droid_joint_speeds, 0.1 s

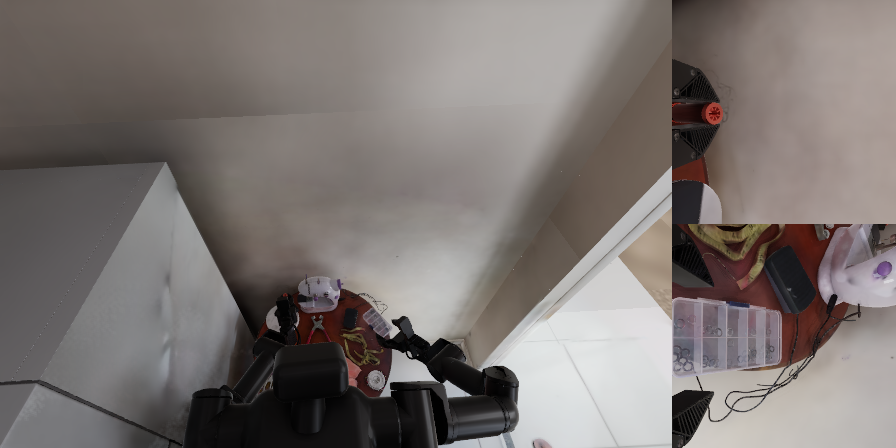R joints -18 -67 64 -93 -53 -7 3, 429 -269 22, 64 47 -61, 59 -80 0, 89. L joints -14 16 -34 -81 34 9 41, 583 170 50, 88 17 -44, 18 -98 0, 19. Camera -113 -70 1346, 66 -1 -75, -3 -100 -2

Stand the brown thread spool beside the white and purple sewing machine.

[0.00, 0.05, 0.01, 0.08, 0.02, -0.02, 0.01, 0.13, -0.02, -0.03, -0.01, 0.13, -0.02, -0.08, -0.06, 1.00]
